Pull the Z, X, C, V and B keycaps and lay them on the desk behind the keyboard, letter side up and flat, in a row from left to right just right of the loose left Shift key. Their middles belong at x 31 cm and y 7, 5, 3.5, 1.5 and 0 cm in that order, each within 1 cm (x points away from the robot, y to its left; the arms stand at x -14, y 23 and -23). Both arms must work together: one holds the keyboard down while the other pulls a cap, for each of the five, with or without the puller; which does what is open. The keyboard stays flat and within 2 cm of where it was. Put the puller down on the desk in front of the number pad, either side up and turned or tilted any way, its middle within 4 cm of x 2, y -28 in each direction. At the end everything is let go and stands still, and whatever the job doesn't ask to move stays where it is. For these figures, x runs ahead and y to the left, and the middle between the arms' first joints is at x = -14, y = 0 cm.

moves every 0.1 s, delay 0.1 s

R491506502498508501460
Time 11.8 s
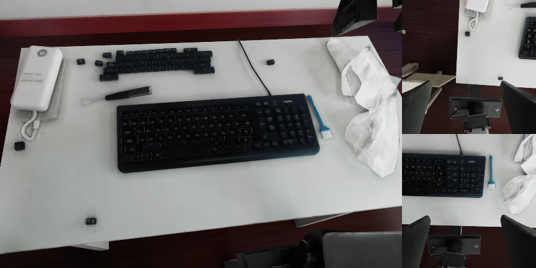C565 R556559320493587548599499517087 L419558295491588547598500520087

R481511504495517503460
R465521507494524504469
R456529511493530504490
R448534513493533504494
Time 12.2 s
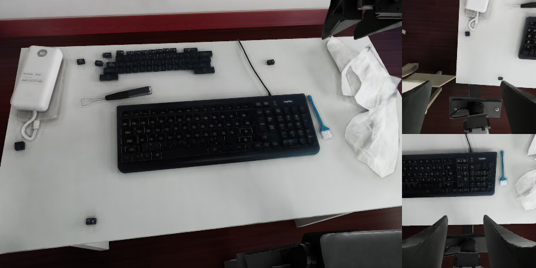C565 R547564321494590543600503508041 L419558295491588547598500520087

R445537516494536504500
R442538517495538504500
R441537517496538504500
R440537518496538503500
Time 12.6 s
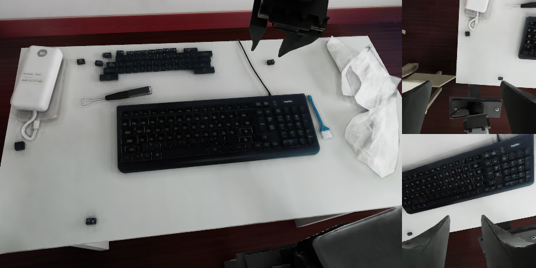C565 R527577324502595532598505481038 L419558295491588547598500520087

R438535520498538504500
R436531522500537504500
R436528521500537505500
R435527522500536505500
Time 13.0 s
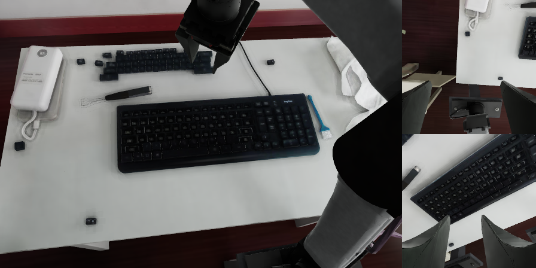C565 R505592328509597521587502451038 L419558295491588547598500520087

R434529521499535505500
R433532520499534505500
R431534518498534506500
R439538516498534507500
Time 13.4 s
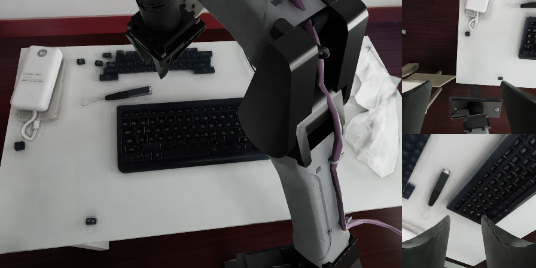C565 R485604333514598512568499427038 L419558295491588547598500520087

R448543513498534509500
R469526507499525507500
R483509504500516505500
R490495503502509504500
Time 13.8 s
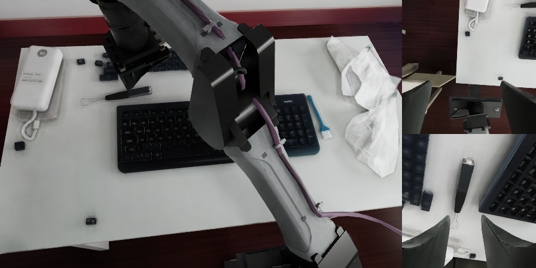C565 R471619336511599504546498411038 L419558295491588547598500520087

R492493503503505503500
R495496502502503502500
R496497501
R496497501
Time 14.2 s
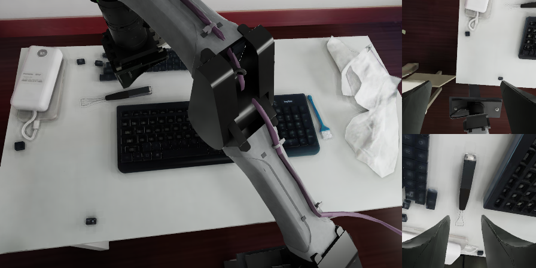C565 R470618336510599504541500409038 L419558295491588547598500520087

R498497500
R498497500
R499497501
R500497501
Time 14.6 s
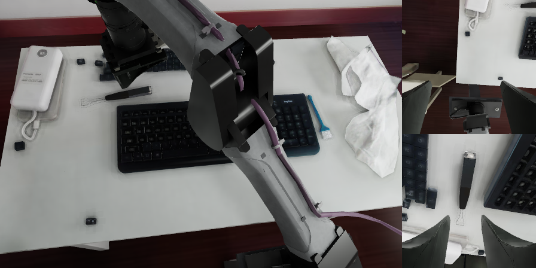C565 R470618336510599504540500408038 L419558295491588547598500520087

R499497501
R500497501
R500497501
R500497500
R500497501
R500497500
R500497501
R500497501
R500498501
hold
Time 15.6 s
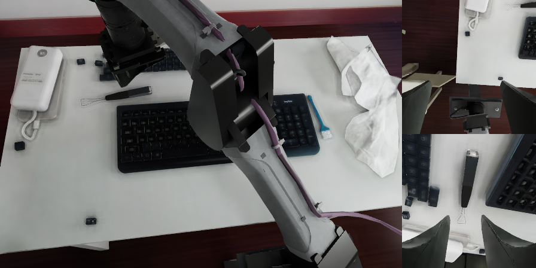C565 R469617336509599505540502408038 L419558295491588547598500520087

R502501499
R502501499
R502501499
R501501499
hold
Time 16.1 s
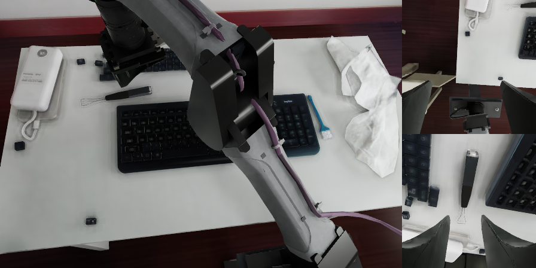C565 R469617336509599505540501408038 L419558295491588547598500520087

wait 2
R499508500499501499500
R498518500498502499500
R498527500498503499500
R498532498497503498500
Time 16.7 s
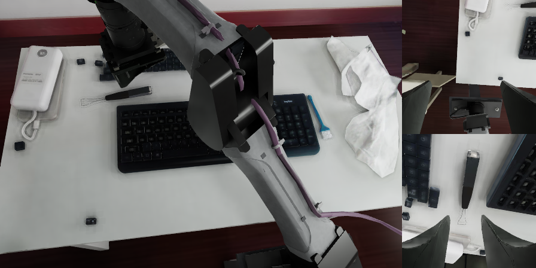C565 R469620337509599505540501408038 L419558295491588547598500520087

R499525496497504499500
R497518498499503500500
R498514497499503500500
R498510497
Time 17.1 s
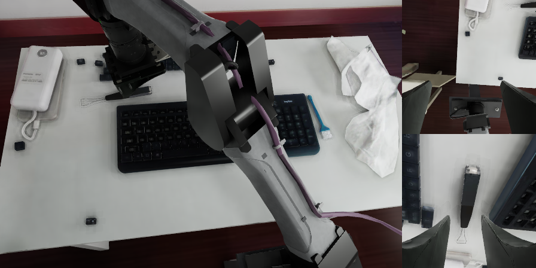C565 R469629336511599503538498408038 L419558295491588547598500520087

R497507498
R497506498
R498507498
R498508498
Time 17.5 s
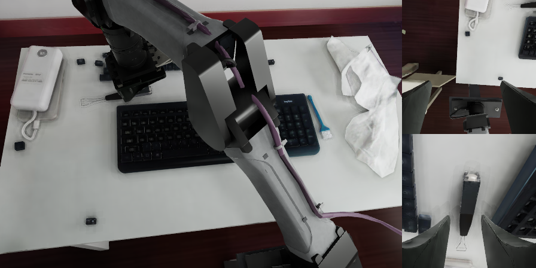C565 R469632336511599503537498407038 L419558295491588547598500520087

R498507497
R498504498
R498501498
R498501498
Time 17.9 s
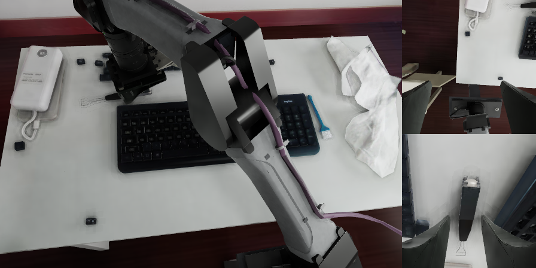C565 R469634336511599503537498407038 L419558295491588547598500520087

R498501498
R498501498
R498501498
R498501498
R498501499
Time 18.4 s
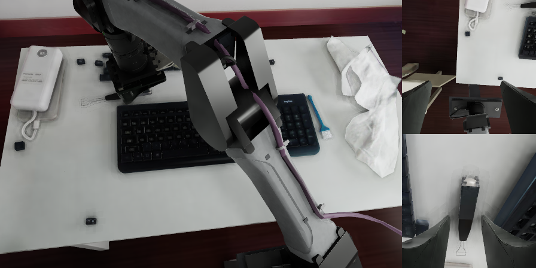C565 R469634336511599503537498407038 L419558295491588547598500520087

R499501499499500500462
R500501500499500500462
R500501501500500500483
R500501502500500500487
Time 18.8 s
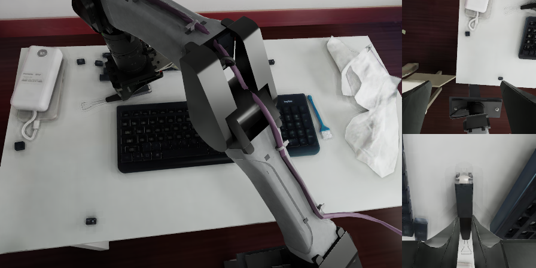C565 R468634335510599502536498407014 L419558295491588547598500520087

R500501501500500500487
R500501501500500500487
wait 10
R501502501
R501502500
R501502500
R501503499
R501502500
R501502499
R500502500
R500502500
R500502500
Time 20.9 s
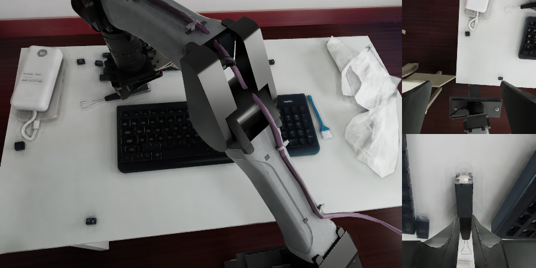C565 R468633336510599503536499407014 L419558295491588547598500520087

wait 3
R500490500502500502490
R500479500505500505490
R502480499504500504490
R502480498503500503490
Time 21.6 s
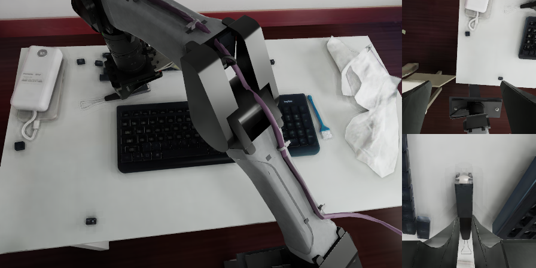C565 R468633336509600504536500407014 L419558295491588547598500520087

R501483498502500502490
R501484498502500502490
R501469499502500502490
R501455499502500502490
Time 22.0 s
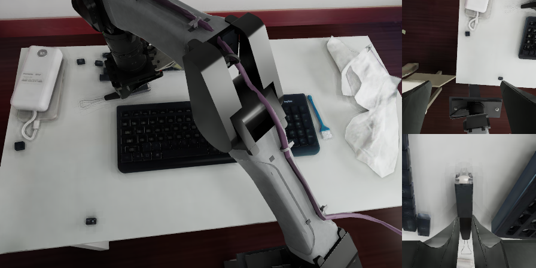C565 R468632336508600504536501407014 L419558295491588547598500520087

R514444495503500503490
R526443492505500505490
R547459481503497503490
R560475478502495502490
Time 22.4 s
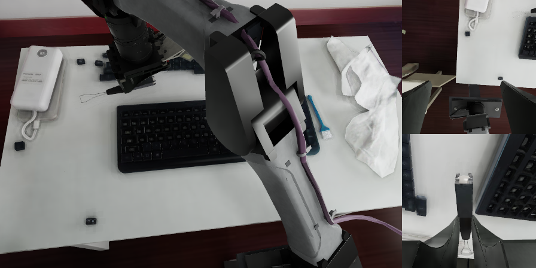C565 R474619332508600505537502407014 L419558295491588547598500520087

R568489473500493500490
R569495470498491498490
R567496470499490499490
R565495471500489499490
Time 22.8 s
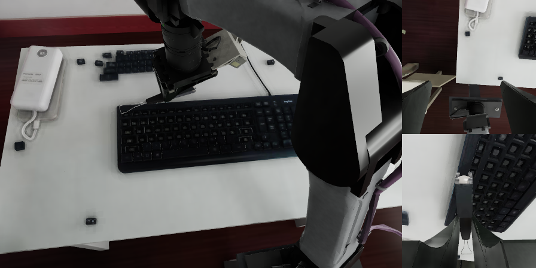C565 R495616324507600505540502409014 L419558295491588547598500520087

R565495470500489499490
R565495470499489499490
R566497470499488499490
R565498470500488499490
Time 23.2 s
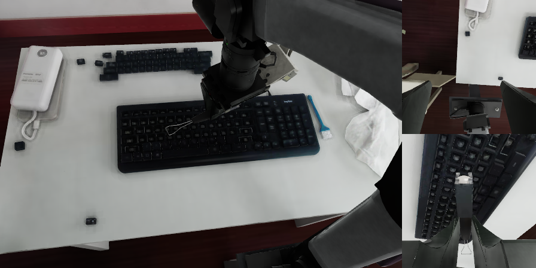C565 R518614315508600505546501411014 L419558295491588547598500520087

R565499469500487499490
R564499469500487499490
R564500469499486499490
R563501469499485499490
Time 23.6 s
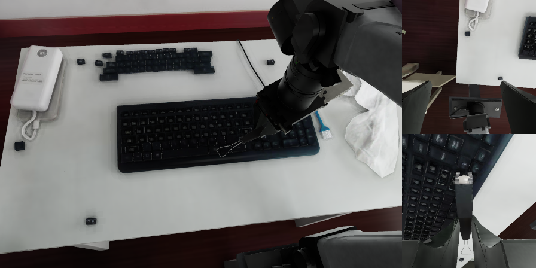C565 R540613306508600505552500414014 L419558295491588547598500520087

R563502467498485499490
R562503467498485500490
R545524473499486500490
R528545480499487501490
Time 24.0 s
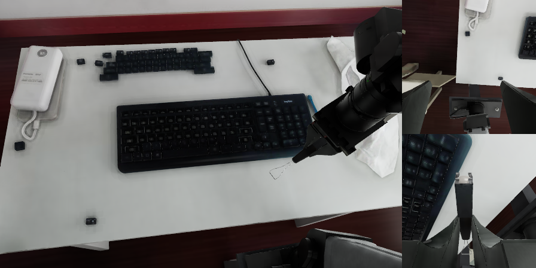C565 R562614298509599506556500417014 L419558295491588547598500520087

R510552484497489501490
R502548486495493502490
R498535490496496502490
R497525491497498502490
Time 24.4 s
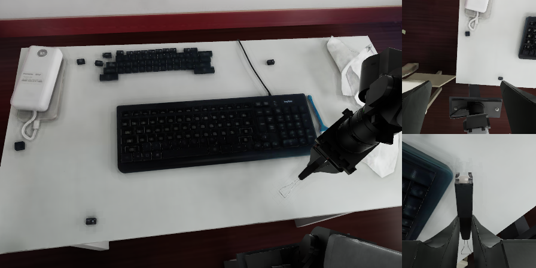C565 R567628295509599508563500422014 L419558295491588547598500520087

R497514493498499502490
R498508493
R498506494
R498505495
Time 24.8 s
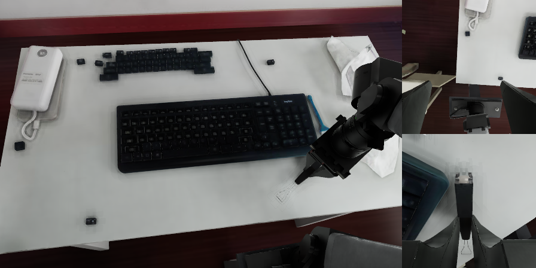C565 R567632294509599507564500423014 L419558295491588547598500520087

R498505495
R498505495
R498504495
R498503497
hold
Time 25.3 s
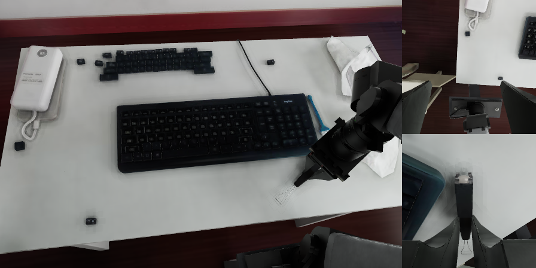C565 R567633293507600506564499423014 L419558295491588547598500520087

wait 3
R500502499499500500490
R500504497497500500490
R500503497 L505504501497508501460
R500502498 L509508501495517502460
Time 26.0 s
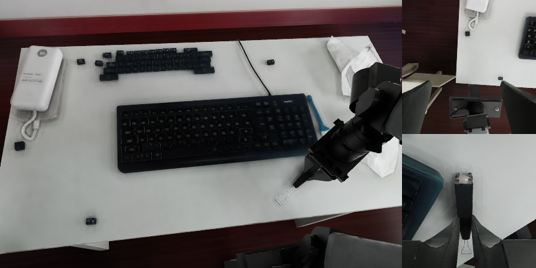C565 R567634293507600505564499423014 L419558295491588547598500520078

R500500499500500500514 L518515502493524503460
R501498501501500500514 L526521505492528504478
R501497501501500499512 L533528505491530503487
R501496502 L535531506492530503500
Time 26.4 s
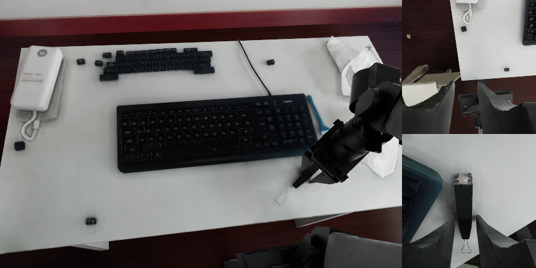C565 R567634293507600505564499423026 L425563295497591542600503498028

R501492505505500499500 L535532506493529504500
R502487508508500498500 L537531505493529504500
R503477513514500496500 L536529504493528504500
R504470516518500495500 L534529505493528504500
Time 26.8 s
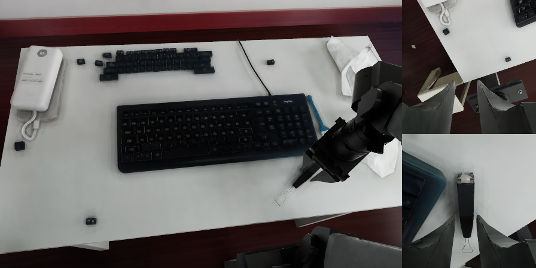C565 R567632294508599509564502423027 L438574297507595532594504467027

R503477512514500497500 L533532506493527505500
R501487506507500499500 L534535506492528505500
R500496502 L534534505492528505500
R500497502 L533534506492528505500
